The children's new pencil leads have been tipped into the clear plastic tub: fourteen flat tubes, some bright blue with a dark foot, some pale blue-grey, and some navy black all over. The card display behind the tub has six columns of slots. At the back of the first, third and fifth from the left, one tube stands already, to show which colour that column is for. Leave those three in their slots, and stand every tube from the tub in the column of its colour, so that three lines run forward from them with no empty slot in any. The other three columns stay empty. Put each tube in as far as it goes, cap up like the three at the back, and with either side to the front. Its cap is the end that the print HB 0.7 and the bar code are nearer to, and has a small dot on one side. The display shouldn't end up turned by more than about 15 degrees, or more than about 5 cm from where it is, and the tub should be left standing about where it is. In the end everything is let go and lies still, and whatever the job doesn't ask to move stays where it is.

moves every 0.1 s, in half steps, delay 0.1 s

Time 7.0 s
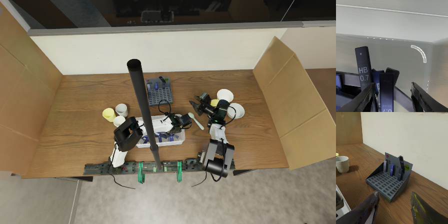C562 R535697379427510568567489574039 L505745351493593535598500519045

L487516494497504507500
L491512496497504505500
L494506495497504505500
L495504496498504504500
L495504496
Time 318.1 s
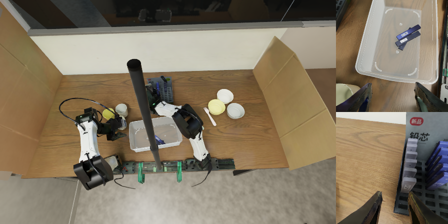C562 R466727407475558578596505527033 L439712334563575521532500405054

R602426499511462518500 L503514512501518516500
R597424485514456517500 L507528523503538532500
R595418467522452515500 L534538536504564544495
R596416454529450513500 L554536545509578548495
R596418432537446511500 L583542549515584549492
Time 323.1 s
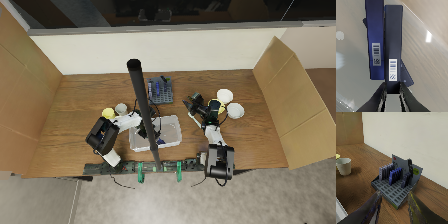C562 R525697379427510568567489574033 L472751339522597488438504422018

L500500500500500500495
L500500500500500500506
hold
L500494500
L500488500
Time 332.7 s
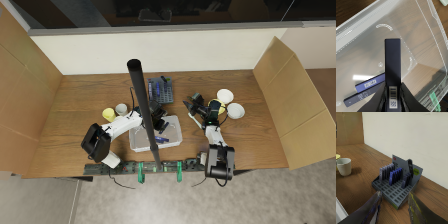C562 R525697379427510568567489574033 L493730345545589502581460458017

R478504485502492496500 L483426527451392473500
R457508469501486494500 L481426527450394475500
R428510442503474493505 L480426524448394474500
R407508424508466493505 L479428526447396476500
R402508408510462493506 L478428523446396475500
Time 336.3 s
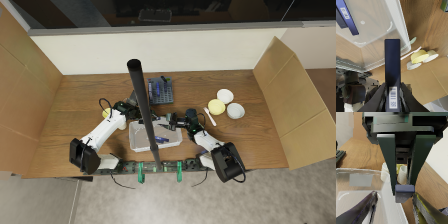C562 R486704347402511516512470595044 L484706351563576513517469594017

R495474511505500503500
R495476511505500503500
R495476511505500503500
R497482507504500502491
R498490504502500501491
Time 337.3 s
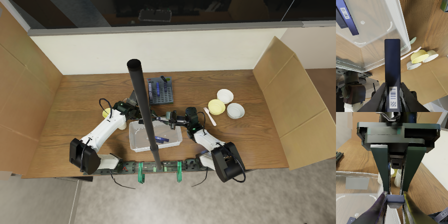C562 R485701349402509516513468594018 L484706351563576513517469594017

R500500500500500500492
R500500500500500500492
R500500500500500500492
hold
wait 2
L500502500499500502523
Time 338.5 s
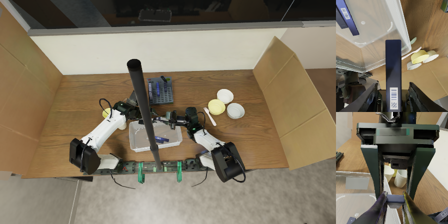C562 R485701349402509516513468594018 L484707351563577513517470594039

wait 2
L487488490509518504500
L473478478518536508500
L452476484539556511500
L443470500561572506500
R507506556483530499490 L437480502571584509500
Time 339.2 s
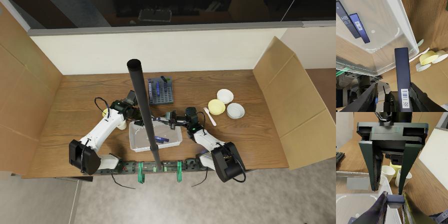C562 R485701348402509516512468594018 L477707348559580509532466588039

R512510607465558499490 L438490496575592510500
R518518652451578501490 L441500488574596512505
R523522669446586506490 L442508482573598514505
R530528673447590511490 L445510477571600513500
R539532668449592514490 L448510474571600513500
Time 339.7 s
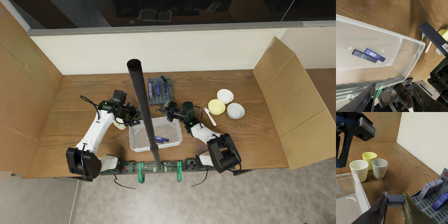C562 R486703367411516542540484590018 L464707349558580513566444550044

R548534657455594517490 L454508472572600511500
R555536649460592519490 L456506471575600510500
R559538633467590520490 L461504471575598510505
R560540623472586522490 L463504470575598509505
R556540608479580521490 L469504468575598509500
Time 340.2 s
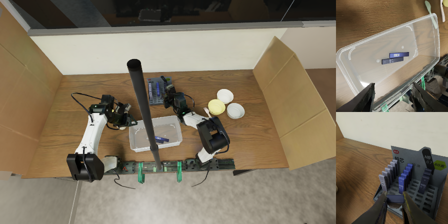C562 R493711400448529580585509552018 L450710344558580514581446478047

R551542599484574521490 L471502467575596509500
R536544585490556517490 L478500468578596508500
R518544575494542513490 L479498468578594508500
R507542556496526509490 L482498472574586508500
R501534545497516505490 L485498475570576506500
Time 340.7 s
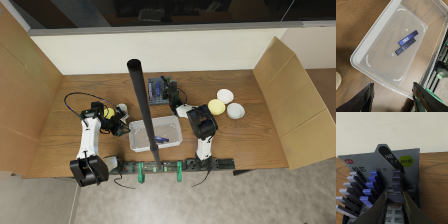C562 R499721419478535591597518517018 L442712337559579516558472423048

R498524528499508506490 L489498482556556504505
R499520517502506505490 L492498488541540501505
R501520507500504504490 L501494494525524498500
R503522503 L508494497515516496500
R502522501 L512492497508510493500
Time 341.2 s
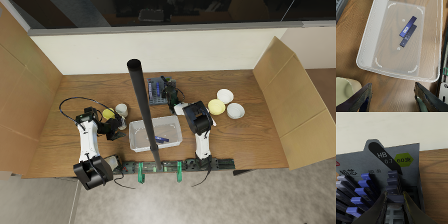C562 R498726423481535592597519513018 L438713335560577521535498406053

R501524498 L512492497503506493500
R502528496 L511492496502504492500
R503532493 L511492496502502492500
R504532491 L509494500501502494500
R504534486 L506496501
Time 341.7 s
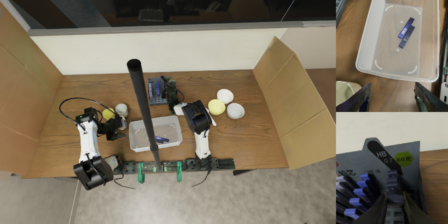C562 R498727424481533592597520513018 L439713334562576521532500405053

R504534486 L503498499
R504534486496502500490
R506534487494502499490
R505534485494502499490
R505532485494502499490
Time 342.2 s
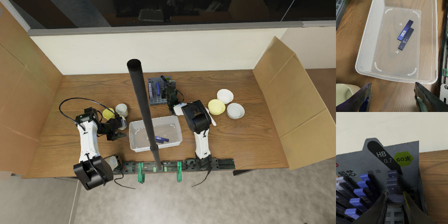C562 R498727425481532593597520513018 L439712334563575521532500405053

R505534485494502499490
R503528488494502499490
R503516495
R502512496
R502512496
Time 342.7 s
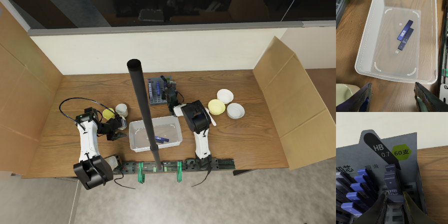C562 R498729423482533593597521512018 L439712334563575520532499405053

R500512496
R502512496
R502512496
R500512496
R502510496
R500510496
R502510496
R502510496
R500510496
R501510498
R501508498
R501508498
R501506498
R501506498
R499506497
R500506500
R500504500
R500504500
R500504500
R500504500
R500504500
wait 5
R500500500498496499490
R500498500496492498490
R503498495496494498490
R499498488496494498490
R499498488498494499490
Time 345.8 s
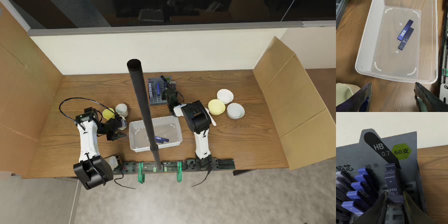C562 R498729423482533592597521512018 L439712334563575520532499405053

R501498489
R507498494500498496490
R512494499502500492490
R518492499504502486490
R522490501506504483490
R522492499505504480490
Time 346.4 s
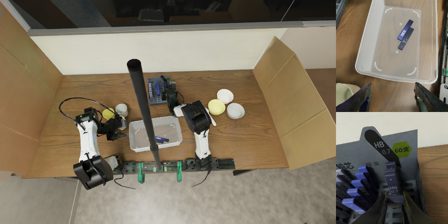C562 R498730422481534592597519513018 L439712334563575520532499405053

R524494500506504478490
R516498499504502482490
R511504496502498486490
R511504496501500489490
R512504497500500491490
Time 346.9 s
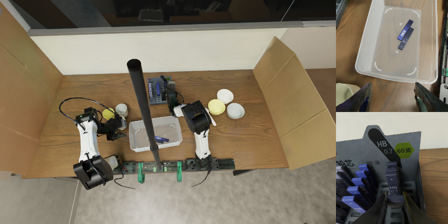C562 R498729422481534592598514515018 L439712334563575520532499405053

R512504499500500491490
R512504499500502491490
R512504499500502491490
R513504500500502491490
R512502499501502494490
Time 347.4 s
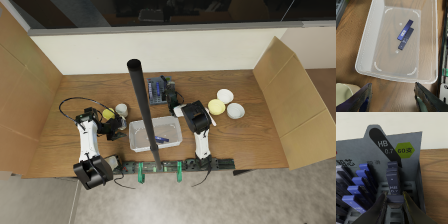C562 R498729422481534592598513516018 L439712334563575520532499405053

R512502499501502494490
R512504499501502494490
R512504499501502494490
R512504499501502494490
R512504499499502493490
R512504499499502493490
R512498499502506492490
R512492499504512491490
R523490502505516489490
R535488505506518487490
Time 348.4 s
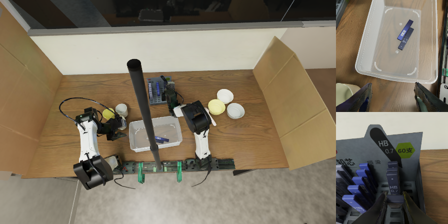C562 R498729422482534592598512515018 L439712334563575520532499405053

R539490507505516489490
R537492506505514489490
R525498503502506492490
R511494505502498496490
R511494505
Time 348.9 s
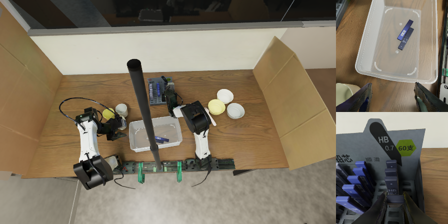C562 R499731421484535592599508514018 L439712334563575520532499405053

R511494505
R513494506
R515494507
R513494506
R513494506
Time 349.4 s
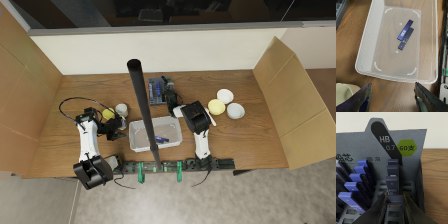C562 R498731421484535592599507515018 L439712334563575520532499405053

R513494506
R513494506
R511494505
R511494505
R511494505
R511494505
R511494505
R506506505497504497490
R503518503493504497490
R500518509485504493490
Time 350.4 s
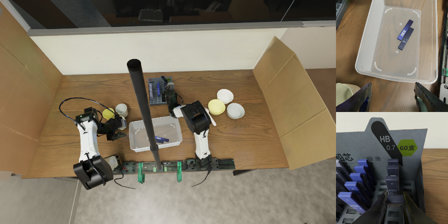C562 R498731421483535592599507515018 L439712334563575520532499405053

R497518512480502491490
R495518515476502489490
R495520515475504486490
R496520514478506490490
R496520514484506492490
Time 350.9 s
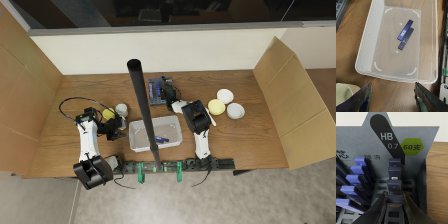C562 R497732423487550586599501514018 L439712334563575520532499405053

R496508514493506497490
R493498515
R493494515505506503490
R495492515505506503490
R495492515505504503490
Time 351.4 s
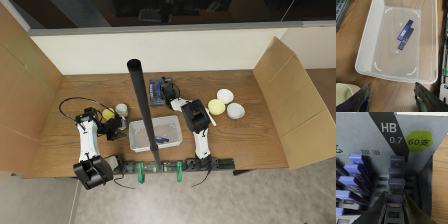C562 R497735423489556582599499514018 L439712334563575520532499405053

R495492515505504503490
R493492515505504503490
R493494515505506503490
R495494515505506503490
R495494515505506503490
R495494515505504503490
R495494515505504503490
R496494514505506503490
R496496514504506502490
R496496514504504502490
R495494515505504503490
R495492515505506503490
R496494514505506503490
R489500515504500502490
R483508514502496501490
R475508515502492501490
R469508514502490501490
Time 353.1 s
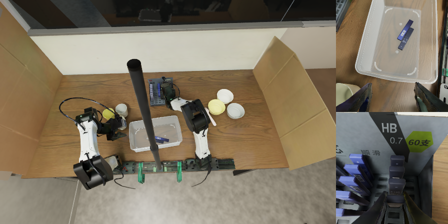C562 R497735424489556582599498514018 L439712334563575520532499405053

R465508513502486501490
R462506511501484503490
R464502507502486505490
R466494506502488505490
R469496505501490507522
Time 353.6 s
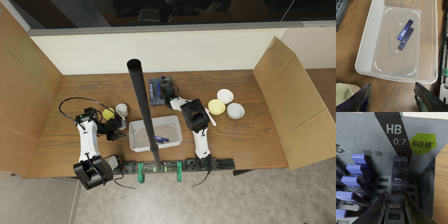C562 R496735425488555582598496517018 L439712334563575520532499405053

R468494507503490508522
R472486509505492509515
R473442520515496511500
R472420527520498514500
R474418528522498515500
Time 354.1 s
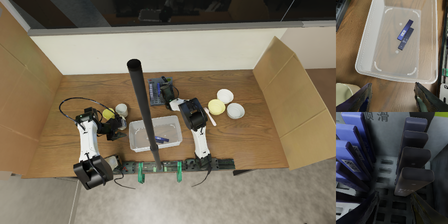C562 R495745422486563576597495522039 L439712334563575520532499405053

R482412516518500513500
R492412498510502507500
R482388483513494510500 L515516534497504507500
R470364475517484517500 L531532567491506514500
R487362465520472523500 L579544572483520517495
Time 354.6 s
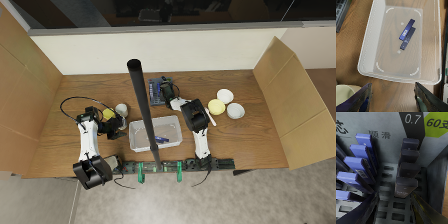C562 R494736421483560578597497523039 L440713338562576521529503404053

R514380456518464524500 L615552556475526517495
R542398447520456523500 L636554530475528517493
R565404444525454523500 L637552519481524518495
R570406425531448519500 L633552502486520516495
R563406406536442517500 L630554494491516515500
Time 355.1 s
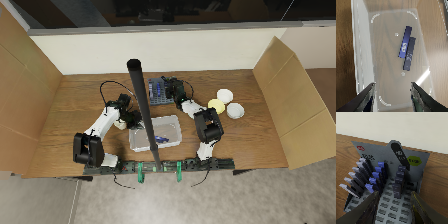C562 R500716415462547580592507540039 L463723347557582498504494400044

R557412381543440511500 L624556480493514515500
R554418364548438507500 L620558474496514514500
R549442357546444501500 L605562463498514510500
R546458358543452498500 L594564460498514508500
R537484383530466496500 L552564460495508511500
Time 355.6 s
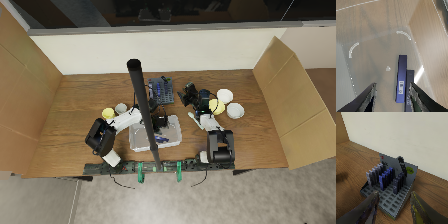C562 R520699393435519574575498567039 L493736342550585485485492401042

R529496408521480497500 L516566461490504513500
R513500444512486497500 L497548474492500512500
R504500469507492499500 L490536478494500508500
R498498486504494500500 L494522484497500505500
R501500489 L495518487
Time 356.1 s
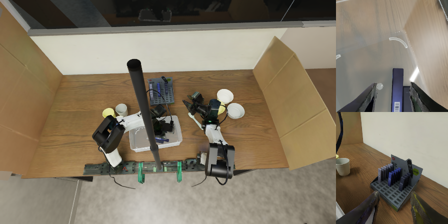C562 R524698380427511568567490573039 L497743338546587481483488402042

R502498492 L495518487
R503498493 L495518487
R503498495 L496514489
L498508495
L499506497
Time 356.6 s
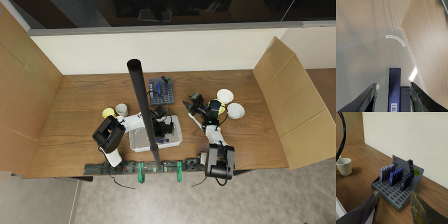C562 R524697379427511567566489574039 L497745337545587480483487402042

L499504497
hold
hold
hold
L512506508505500494500
L526510514510500487500
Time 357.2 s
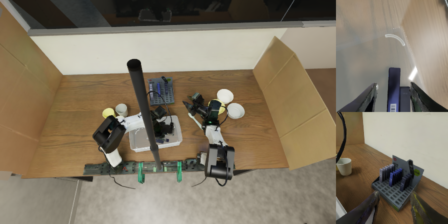C562 R525697379427511567566489574039 L496745336545587480483487402042

L515518500505500494500
L497524483496500500500
L492524483494500504500
L495522491
L499518493
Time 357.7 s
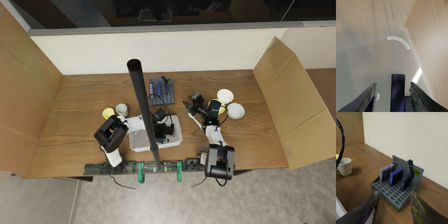C562 R525697379427511567566489574039 L498750336548586483482490402042

L497518492
L495516491497500503500
L493514490494500504500
L494510493
L494508493
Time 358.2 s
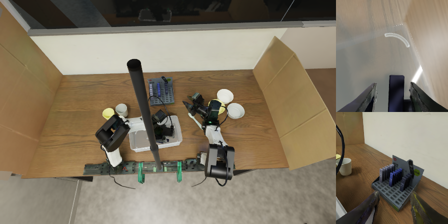C562 R525697379427511567566489574039 L498752335547586483482490402042

L494508493
L494508493
L494508493
L494508493
L496508494497500503495
L496508494497500503495
L496508494497500503492
L496508494497500503492
L496506494497500501492
L496506494497500501492
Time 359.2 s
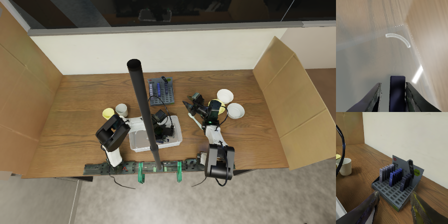C562 R525697379427511567566489574039 L498753336547586483482490402031

L494506493497500503492
L494506493497500503492
L494506493498500504492
L494506495499500502492
L495506496499500502492
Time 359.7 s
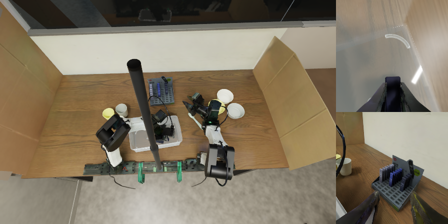C562 R525697379427511567566489574039 L498753336548586482482490402018

L494506495499500502495
L494506495499500502495
L494506495499500502506
L494506495
L498490499
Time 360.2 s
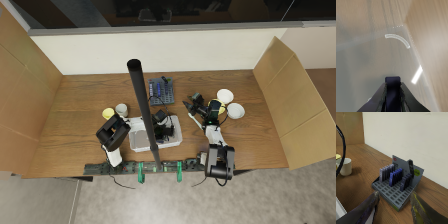C562 R525697379427511567566489574039 L498753336548586482482490402018

L500472504503500499500
L490456493496500505500
L484440488493500510500
L500408513491470505500
L527376550497442497500
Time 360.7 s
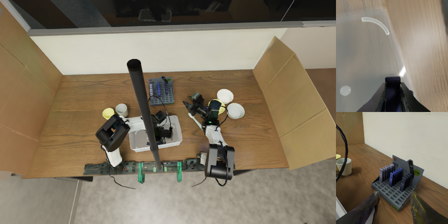C562 R525697379427511567566489574039 L492752328537588470485474405018

L536366574496416494500
L528376577491400496500
L511400571481392498500
L502410567476388500500
L498414565472388498500
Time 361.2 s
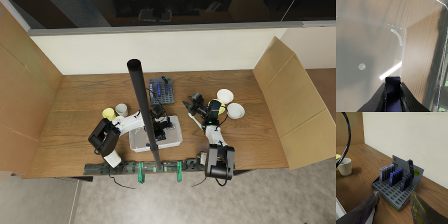C562 R525697379427511567566489574039 L493739334544587479535462414018

L498412565473388496500
L498414565472388494500
L497414565472388494500
L493416563471388491500
L491418562471386491500
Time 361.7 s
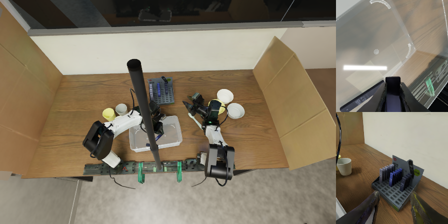C562 R525697379427511567566489574039 L490733339548587487581450468018

R478504485501494498500 L487418560470386488500
R457508469503486495500 L486422559468388488500
R428508442505474494500 L482426558466388487500
R406508423506466492500 L480428557467388485500
R401508410508462493505 L479426554466388482500
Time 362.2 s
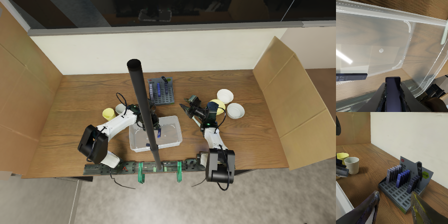C562 R518698373422511561560487579039 L486728345552585497579453540018

R403508404510460493505 L477426553467388480500
R415512403510462493500 L476430551470396479500
R424514403509464495500 L476432546473404481500
R441510418509470495500 L477438540484424482500
R456508433506476496500 L481440537494442484500
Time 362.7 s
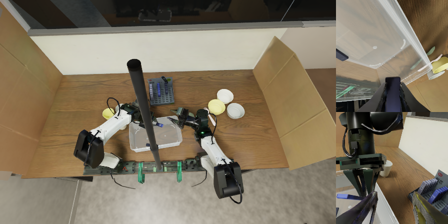C562 R499699353408510538536479591043 L482722350554584507536470588018

R473508463503486497500 L485448533503462488500
R486508483501492498500 L489452528510478492500
R492510494 L493454525515486492500
R494508495 L495454526519490493500
R494508495 L495454524519492493500
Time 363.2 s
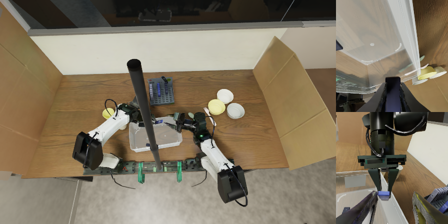C562 R496699347406509532529476593043 L481721351555583510518477596018

R494506495 L495456524520494494500
R495506497 L495462520516496494500
R496506498 L498474514511498496500
R498504499 L499486511505500498500
L503488508
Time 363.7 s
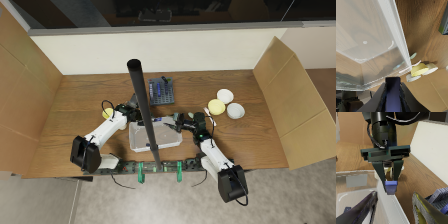C562 R495699346405510530527476593043 L480717353556581517514470594018

L503488508
L504490506
L503494503
hold
hold
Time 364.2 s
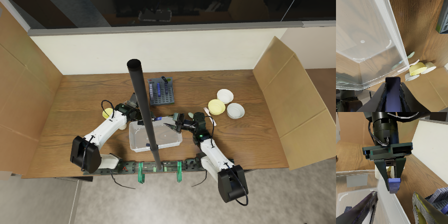C562 R495700346405510530527476593043 L480715354557580518514469594018

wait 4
R487486505511494505500
R475474511522490510500
R469494514513490506500
R468524516496492500500
R471522511492494498500
R474510508494496499500
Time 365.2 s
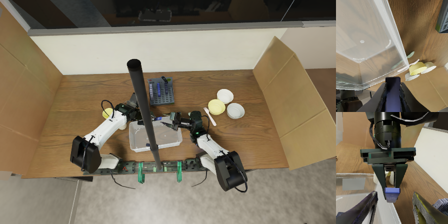C562 R490700348404506526523470593043 L480715354557580518514469594018

R480496506
R483488508501498503500
R490482508
R493480510
R496474509505502504500
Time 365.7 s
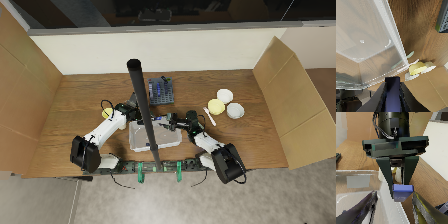C562 R487705348403510522519475595043 L480715354557580518514469594018

R496474509505502504500
R496472509505502504500
R498472510506502505500
R498476508505502504491
R498486504501500503491
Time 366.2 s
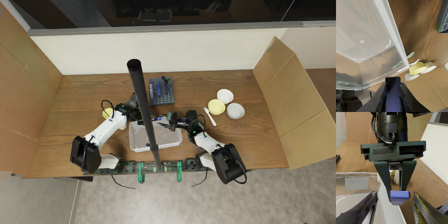C562 R486703348403508522520474594042 L480715354557580518514469594018

R499492502501500503482
R500496500502500501482
R500498500500500500482
R500500500500500500486
R500500500500500500487
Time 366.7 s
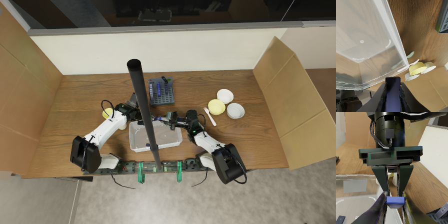C562 R486701349403507523520473594018 L480715355557580518514468594018

R500502500500500500492
R500502500500500500492
R500502500500500500492
hold
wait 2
L500500500500500500523
